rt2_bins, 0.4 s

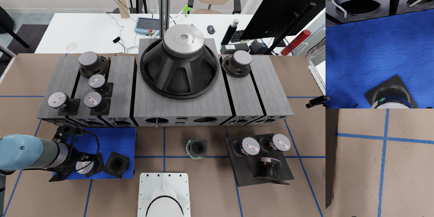R 443 -808 186, 0 -3 -100, 7 -100 3, 88. L 195 354 195, 1 3 -100, -9 -100 -3, 87. Camera 165 11 811, 39 -1 -92, -1 -100 1

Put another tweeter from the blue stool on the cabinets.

0 128 128 128 128 128 128 0 126 128 129 128 129 128 0
